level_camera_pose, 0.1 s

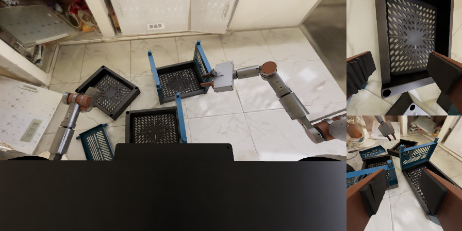R 160 618 446, -85 51 15, 18 0 98, 44. L -491 797 425, -8 89 45, 58 -32 75, 72. Base. Head 0 68. Camera 941, 0 93 37, 100 0 0
R540654361415551515518500598044 L377699356492589545558468575072 B500500500 E500500

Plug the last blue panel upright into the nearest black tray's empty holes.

L377701350492593536537470588072 E500499
